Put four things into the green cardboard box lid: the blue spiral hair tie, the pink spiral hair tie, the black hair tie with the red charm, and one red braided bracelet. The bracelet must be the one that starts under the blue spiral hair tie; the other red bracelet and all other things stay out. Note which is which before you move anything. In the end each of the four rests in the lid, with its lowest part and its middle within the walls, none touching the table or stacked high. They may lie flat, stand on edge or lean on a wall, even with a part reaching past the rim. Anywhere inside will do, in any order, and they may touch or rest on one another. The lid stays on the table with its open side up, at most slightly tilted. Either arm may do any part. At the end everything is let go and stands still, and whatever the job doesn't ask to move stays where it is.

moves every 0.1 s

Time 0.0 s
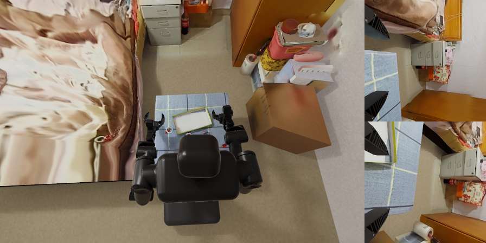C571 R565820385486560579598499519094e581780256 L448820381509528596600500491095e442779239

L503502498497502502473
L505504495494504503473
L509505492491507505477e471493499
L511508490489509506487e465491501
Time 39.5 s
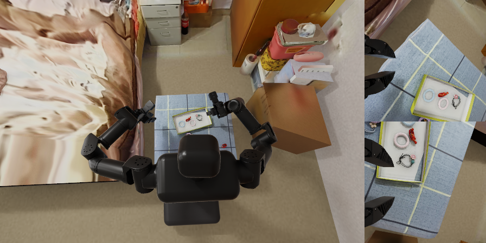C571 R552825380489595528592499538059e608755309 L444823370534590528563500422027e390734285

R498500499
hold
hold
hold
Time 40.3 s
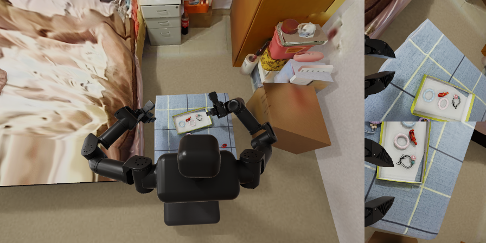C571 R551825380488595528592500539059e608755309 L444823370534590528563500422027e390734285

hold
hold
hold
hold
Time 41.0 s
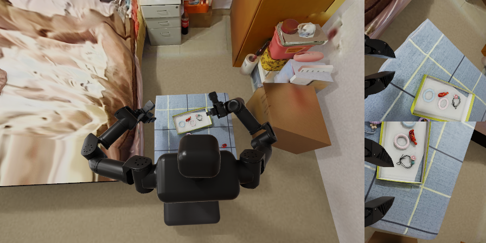C571 R551825380488595528592500539059e608755309 L444823370534590528563500422027e390734285

done
